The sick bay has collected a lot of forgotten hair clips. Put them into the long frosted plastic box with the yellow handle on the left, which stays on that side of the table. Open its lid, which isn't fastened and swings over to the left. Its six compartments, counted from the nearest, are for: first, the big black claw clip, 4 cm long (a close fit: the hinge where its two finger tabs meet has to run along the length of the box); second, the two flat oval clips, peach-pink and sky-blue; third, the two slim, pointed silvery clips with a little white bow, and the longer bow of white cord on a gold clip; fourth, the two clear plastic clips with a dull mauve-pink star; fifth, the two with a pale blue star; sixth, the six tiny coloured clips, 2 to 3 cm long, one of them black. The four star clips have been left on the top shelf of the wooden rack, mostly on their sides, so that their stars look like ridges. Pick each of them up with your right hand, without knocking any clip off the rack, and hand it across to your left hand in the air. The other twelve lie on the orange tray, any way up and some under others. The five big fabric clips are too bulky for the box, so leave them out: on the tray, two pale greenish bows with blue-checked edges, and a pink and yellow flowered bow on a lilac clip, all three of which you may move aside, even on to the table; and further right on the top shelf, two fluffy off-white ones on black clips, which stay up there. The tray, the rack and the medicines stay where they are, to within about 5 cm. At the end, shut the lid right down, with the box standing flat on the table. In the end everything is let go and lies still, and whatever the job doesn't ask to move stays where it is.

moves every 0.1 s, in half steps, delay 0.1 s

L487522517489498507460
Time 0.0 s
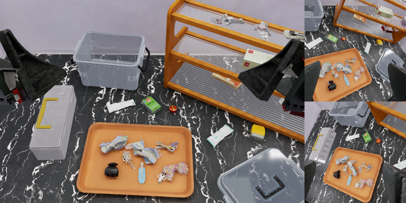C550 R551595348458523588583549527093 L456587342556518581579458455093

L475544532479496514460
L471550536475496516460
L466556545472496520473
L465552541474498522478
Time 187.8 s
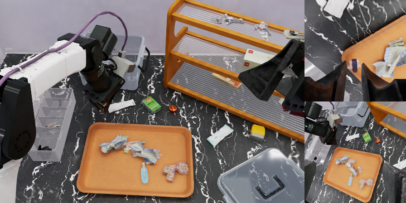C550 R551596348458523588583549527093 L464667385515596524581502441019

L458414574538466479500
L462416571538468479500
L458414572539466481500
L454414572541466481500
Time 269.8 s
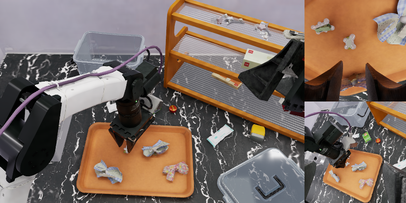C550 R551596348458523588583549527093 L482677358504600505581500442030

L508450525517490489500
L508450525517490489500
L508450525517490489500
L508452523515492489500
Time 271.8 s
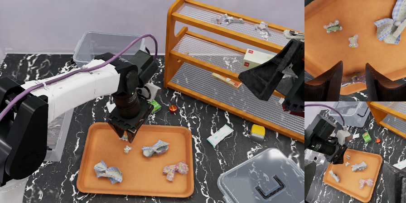C550 R551596348458523588583549527093 L484670362509599513584500446030

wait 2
L498524500500498500500
L496544500
L494546500500496502500
L494554496
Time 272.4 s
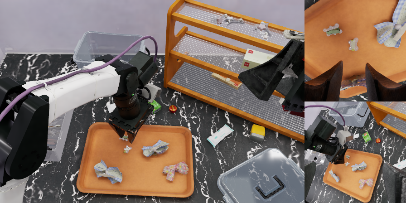C550 R551596348458523588583549527093 L484673362509599514584500446030

L496548498
L498536498
L496534496
L496530498
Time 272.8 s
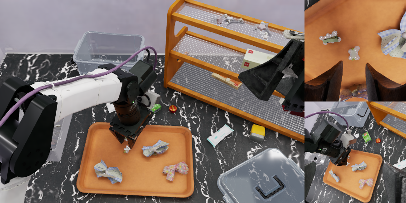C550 R551596348458523588583549527093 L484679362509599514584500446030

L496530496
L494528495
L493520493
L493514493
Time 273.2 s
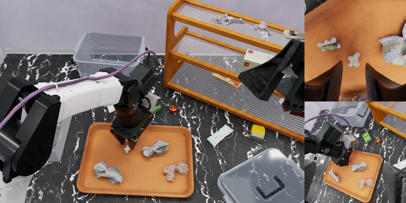C550 R551596348458523588583549527093 L484681363509599514584500446030

L493516493
L493520493
L493524491
L491528491
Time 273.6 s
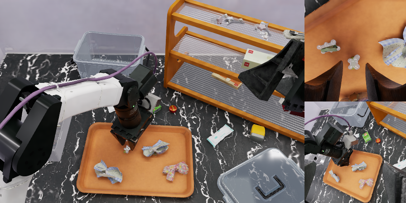C550 R551596348458523588583549527093 L484682363510598515584500446030

L491522491
L493516491
L493512493496496502494
L493510493496496502494
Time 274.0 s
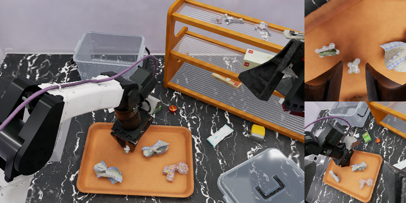C550 R551596348458523588583549527093 L484684363510598514584500446029

L493510491496496502489
L493508493498498502489
L493508493498498502489
L493508493498498502490
